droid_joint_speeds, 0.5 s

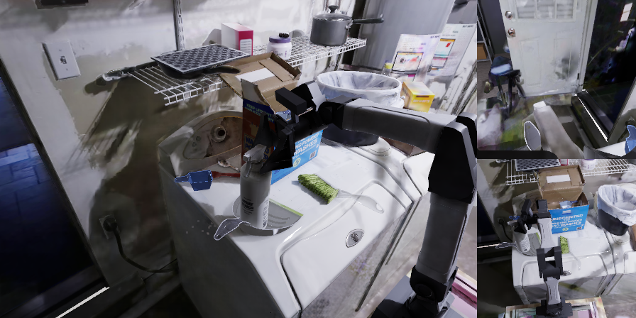R joints 2 103 95 -35 -69 -41, 419 164 223, 23 94 -24, 97 -23 1, 69. Camera 17 535 610, 65 -50 -57, -61 -79 1

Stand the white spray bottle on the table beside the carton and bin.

[0.00, 0.00, 0.00, 0.00, 0.00, 0.00, 1.00]
